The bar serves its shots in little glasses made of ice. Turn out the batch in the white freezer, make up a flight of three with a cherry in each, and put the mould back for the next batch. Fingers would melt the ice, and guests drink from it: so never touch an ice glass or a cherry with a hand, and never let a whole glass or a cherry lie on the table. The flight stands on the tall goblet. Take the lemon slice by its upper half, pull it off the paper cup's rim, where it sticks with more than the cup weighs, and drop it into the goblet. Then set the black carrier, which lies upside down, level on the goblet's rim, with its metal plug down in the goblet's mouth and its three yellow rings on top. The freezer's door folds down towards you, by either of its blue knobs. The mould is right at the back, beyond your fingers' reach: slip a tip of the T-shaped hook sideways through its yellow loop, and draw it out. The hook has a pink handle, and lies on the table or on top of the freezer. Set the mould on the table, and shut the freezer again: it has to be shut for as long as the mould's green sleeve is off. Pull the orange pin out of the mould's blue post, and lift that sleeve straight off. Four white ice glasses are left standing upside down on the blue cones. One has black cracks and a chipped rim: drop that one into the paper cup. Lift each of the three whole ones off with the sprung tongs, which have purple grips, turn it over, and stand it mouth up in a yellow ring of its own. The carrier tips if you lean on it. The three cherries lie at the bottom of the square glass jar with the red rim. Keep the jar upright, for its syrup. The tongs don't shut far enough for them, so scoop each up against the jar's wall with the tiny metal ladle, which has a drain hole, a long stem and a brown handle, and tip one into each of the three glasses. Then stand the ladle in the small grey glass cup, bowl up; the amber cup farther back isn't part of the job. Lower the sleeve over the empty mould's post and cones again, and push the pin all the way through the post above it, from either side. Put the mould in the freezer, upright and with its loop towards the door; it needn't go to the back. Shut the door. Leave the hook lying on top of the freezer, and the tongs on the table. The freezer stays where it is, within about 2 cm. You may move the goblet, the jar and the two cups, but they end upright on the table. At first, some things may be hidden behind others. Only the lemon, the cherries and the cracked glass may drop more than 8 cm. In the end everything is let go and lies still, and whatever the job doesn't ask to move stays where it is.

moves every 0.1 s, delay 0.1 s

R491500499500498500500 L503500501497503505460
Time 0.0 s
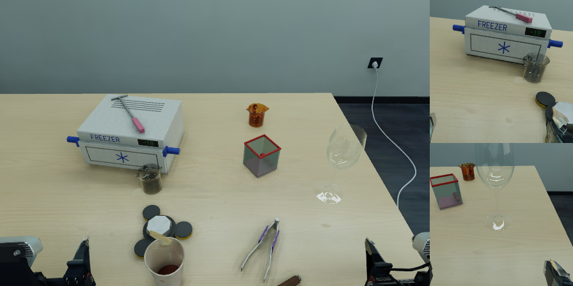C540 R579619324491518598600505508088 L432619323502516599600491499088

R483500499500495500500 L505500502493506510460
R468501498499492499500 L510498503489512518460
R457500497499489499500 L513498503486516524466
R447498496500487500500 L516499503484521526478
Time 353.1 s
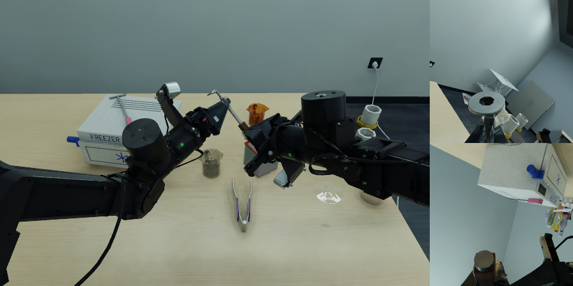C540 R515594370442538572431523431012 L506580377568473568539435435007

R500500501500500500539
R500500500500500500529
R499501500500499499510 L500498500
hold
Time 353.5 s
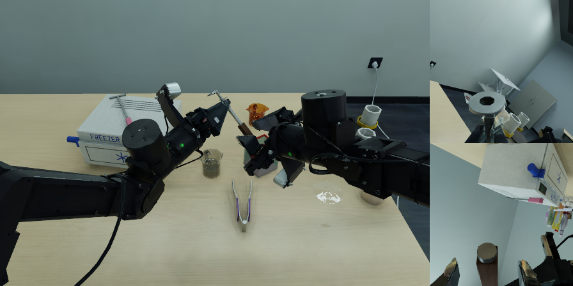C540 R515593371442538572431524432048 L506580377568473568540436435007

L500498500
R500503499
R500503499
R500503500
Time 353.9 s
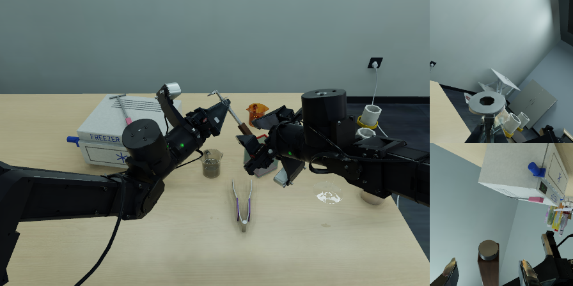C540 R515593371442538572431524432049 L506580377568473568540436435007

R500503500
R505499493
R511496486
R518490478500500498500
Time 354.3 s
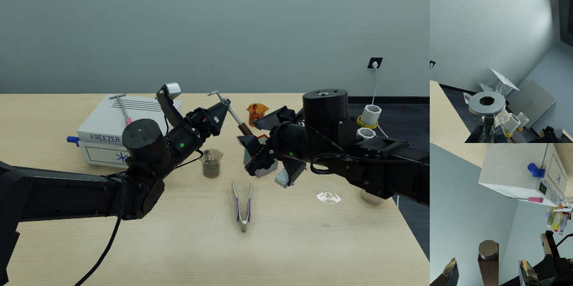C540 R517592369442538572431524432049 L506580377568473568539435435007

R520487473501499496500
R517483480507495484500 L499503506499498505494
R513482489512492474500 L498507512498496510494
R512481495514490467500 L497517524495492521494
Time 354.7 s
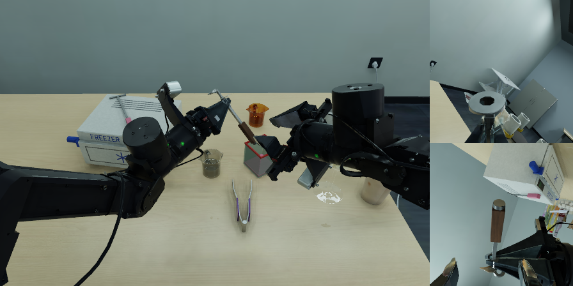C540 R523584362444539573439540432049 L506580379568477569543436436007

R512481496515489464500 L496526532492489529494
R513481495514488463500 L494533537490487534494
R514483495513487463500 L492537538489486536494
R516485495512487463500 L492542539488486538494
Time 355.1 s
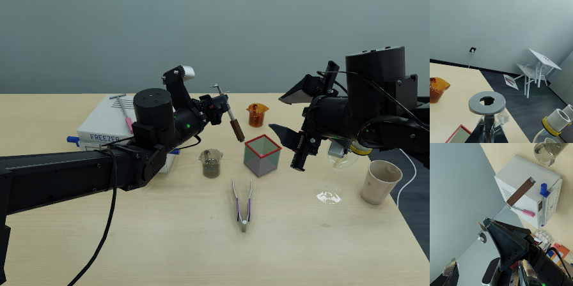C540 R528573361452545575473574438049 L505585391561507579571452449007

R516487495511486462500 L491545537488486538494
R518489495510485462500 L492542535488487538494
R520489495510485462500 L491539534489487537494
R521491494509484462500 L491536525492489529494
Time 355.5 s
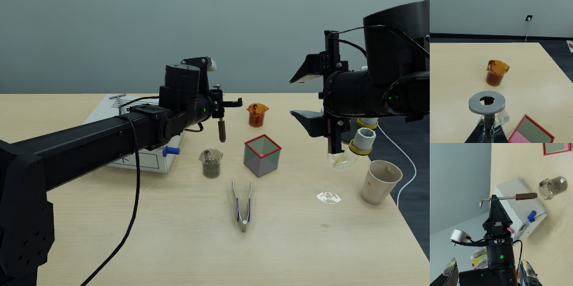C540 R534565359460552575519585451049 L502596406536539584593483468007

R522491494508483462500 L491535516494491522494
R524493494506482462500 L495529509497495513494
R525495493505482462500 L496524504499497507494
R526498493504481462500 L498516500498500503494
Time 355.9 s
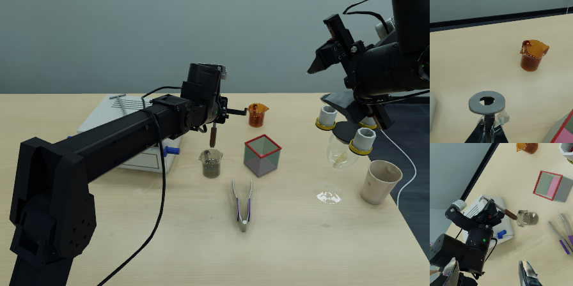C540 R543559357468559575563572471049 L501606410522549584597499475007

R527499493504480463500 L499512497497501501494
R528502493503480463500 L499509497497501501494
R529503493502480463500 L498508498497501501494
R529504494500480463500 L498504499
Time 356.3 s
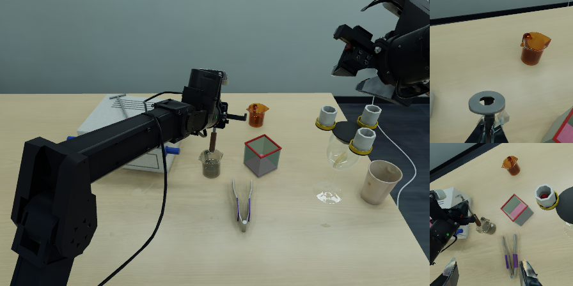C540 R554557355478565573592538494049 L501609410523551583597499474007

R528505494499480464500 L498504499
R522507495498483472500 L498503500
R517507496498487479500 L498502500
R506506498498492490500 L498502500
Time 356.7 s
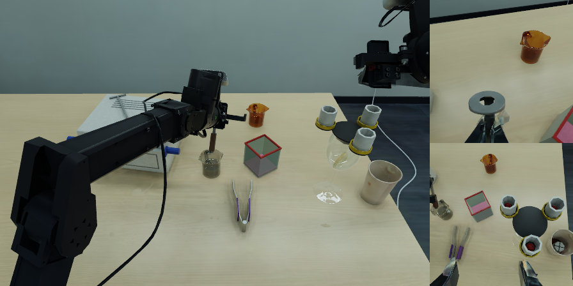C540 R563557353487570571599504515049 L501609410523551583596499474007

R498505498498495497500 L498503500
R496504499 L498503500
R497504500 L498503500
R498504500 L498503500
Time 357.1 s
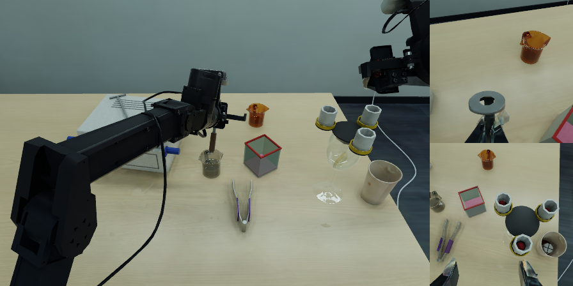C540 R563557353487570570598501518049 L501609410523551583596499474007

R498504500 L498503500
R498504500 L498503500
R498504500 L498503500
R498503500 L498503500
R499503500 L499502500
R499503500
R499503500
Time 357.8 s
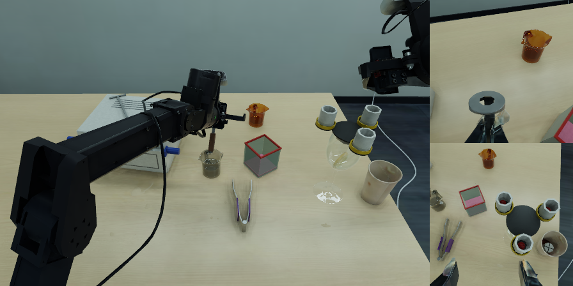C540 R563557353487571570598501518049 L500609410523552582597499474007

R499502500
R499502500
R499502500
R498503500
R498503500
R499502501
R500502501
R499502500
R499503500
R499503500
R499503500
R499502500
R499502500
hold
R499502500
L500507500501499500494
R499501500 L499514500
R499500500 L499521500502500500494
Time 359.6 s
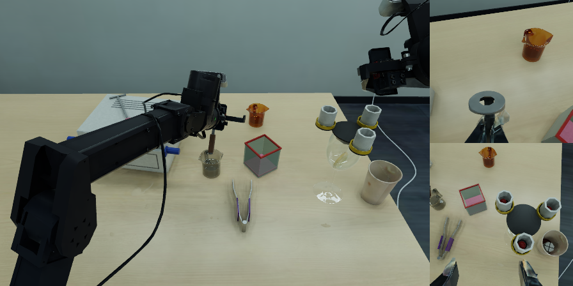C540 R563558353487571569598501518049 L500612409522552582597499474007

L500521501
L501521502
L501521503
L500518502
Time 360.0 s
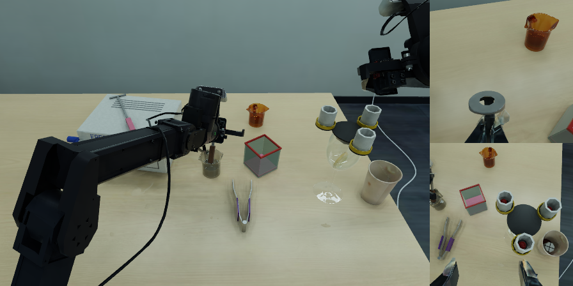C540 R563558353486571569598501518049 L500621409523551583597500474007

L500514502
L500508502
L499508502
L499505501
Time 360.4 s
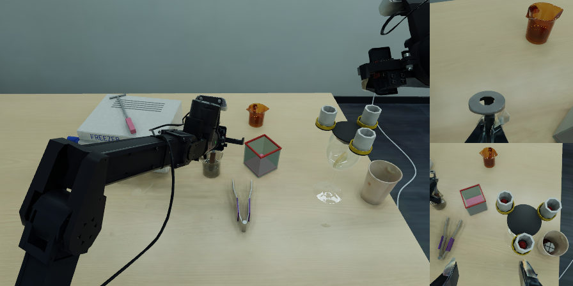C540 R563558353486571569598501518049 L500626409523551583597500474007

L499503501
hold
hold
L499500501501500500534
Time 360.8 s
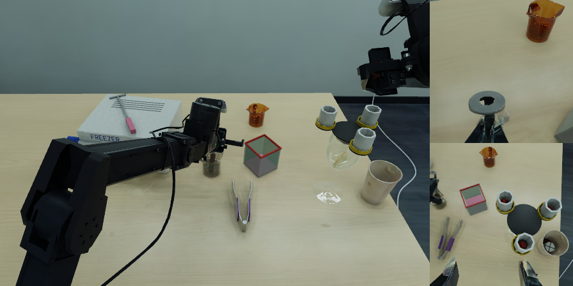C540 R563558353486571569598501518049 L500627409523551583597500474007

L499500501501500500534
L499500500500499500526
L499501500500499500508
hold
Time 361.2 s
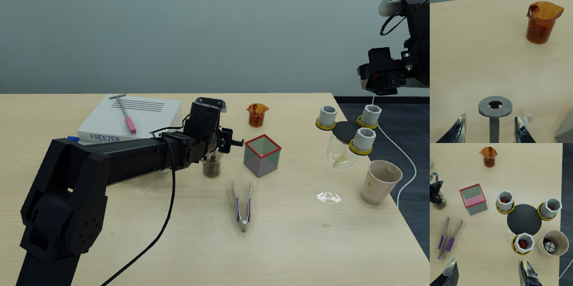C540 R563558353486571569598501518049 L500627410523550584597500474039

hold
hold
hold
hold
hold
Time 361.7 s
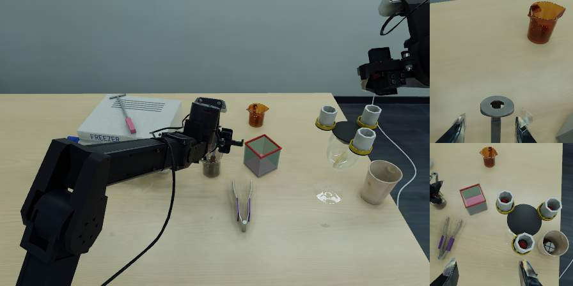C540 R563558353486571569598501518049 L500627410522550584597500474040

L498495492
L496491483
L494480474
L493470469
L493473473
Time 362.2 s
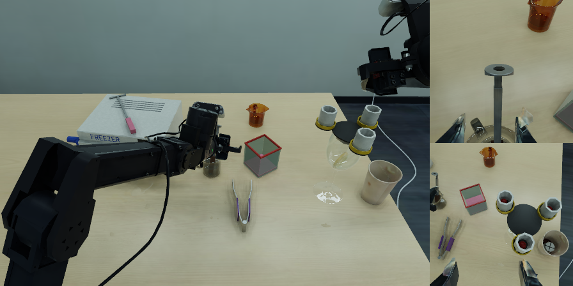C540 R563558353486571569598501518049 L498624400522552583597501474040

L494480478
L497489488
L499493496
L500495499
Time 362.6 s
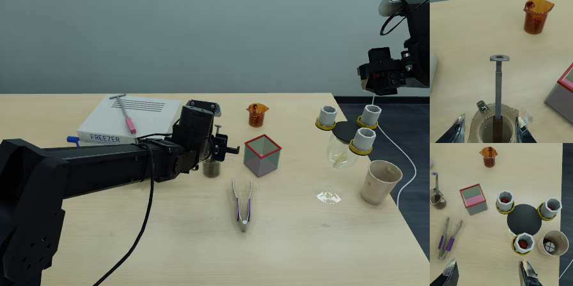C540 R563558353486571569598501518049 L496619395522551583597501474040

L500496499
L500496499
L500496499
L500495499
L500495499
L500496500
L500497500
L500497499
L500497499
L500497500
L500497500
L500497499
L500497499
L500497500
L500497500
L500497500
L500496500
L500497500
L500497500
L500497500
L500497500
L500497500
L500497500
L500497500
L500498500
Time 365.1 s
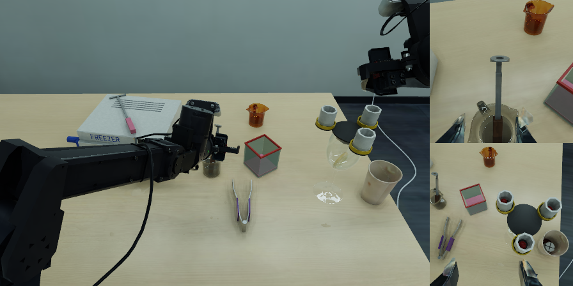C540 R563558353486571569598501518049 L496619395522550584597500475040

hold
hold
hold
hold
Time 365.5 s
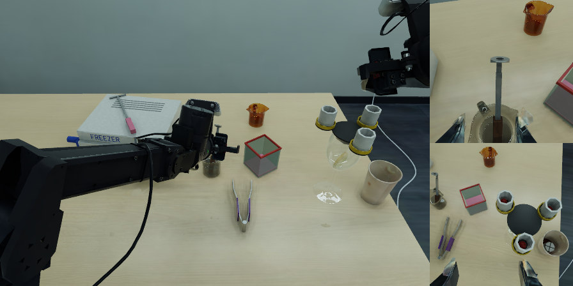C540 R563558353486571569598501518049 L496619395522550584597500475040

hold
hold
hold
hold
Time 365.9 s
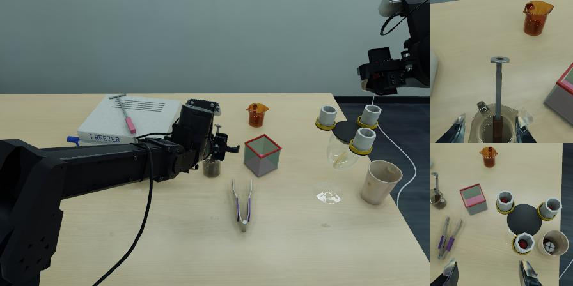C540 R563558353486571569598501518049 L496619395522550584597500475040

done
